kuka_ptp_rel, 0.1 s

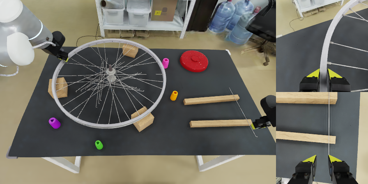R joints -111 -23 92 133 -84 30 25, 409 -533 84, 10 1 -99, 13 -99 0, 24. L joints 3 -45 15 73 31 50 22, 797 388 84, 32 -13 -94, -39 -92 0, 14. Camera 150 15 722, 56 -4 -83, -1 -100 4

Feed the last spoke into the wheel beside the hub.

R: PTP_REL {A1 -0.73, A2 -0.32, A3 0.26, A4 0.06, A5 -0.41, A6 0.07, A7 -0.38}
R: GRIP(24.5)
L: GRIP(0.0)
